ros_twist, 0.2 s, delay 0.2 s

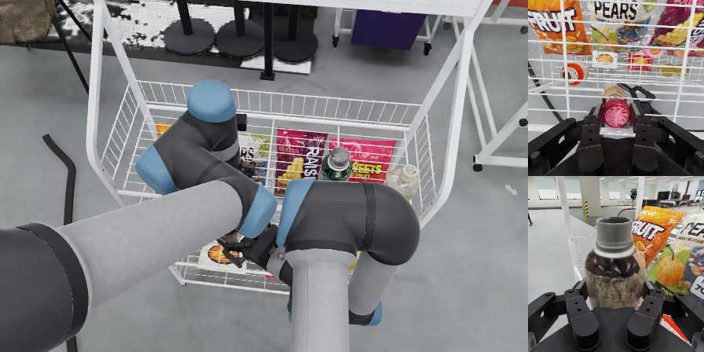R 494 118 98, 48 84 -26, 87 -49 0, 65. L 531 116 288, -1 0 -100, 7 -100 0, 34. Camera 145 -27 1071, 47 7 -88, 14 -99 -1

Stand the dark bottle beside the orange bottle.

right_twist: {linear: {x: 0.046, y: 0.031, z: -0.019}, angular: {x: 0.00, y: 0.00, z: 0.00}}
right_gripper: {position: 0.025}
left_twist: {linear: {x: 0.000, y: 0.000, z: 0.018}, angular: {x: -0.01, y: -0.01, z: 0.00}}
left_gripper: {position: 0.053}
